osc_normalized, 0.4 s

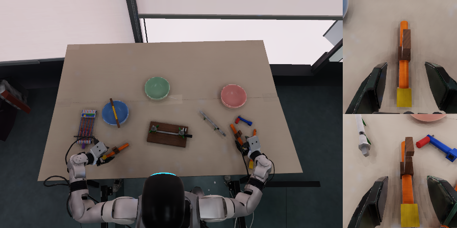R 300 -349 34, 80 32 -50, 36 -93 -2, 49. L 244 272 43, 38 -60 -71, -84 -54 1, 48. Camera -1 -8 1077, 39 -1 -92, -1 -100 0

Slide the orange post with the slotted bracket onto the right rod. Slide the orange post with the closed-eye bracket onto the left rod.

[0.068, 0.024, -0.048, -0.023, 0.010, 0.003, 0.19, 0.043, -0.044, -0.058, 0.020, 0.004, -0.011, 0.20]
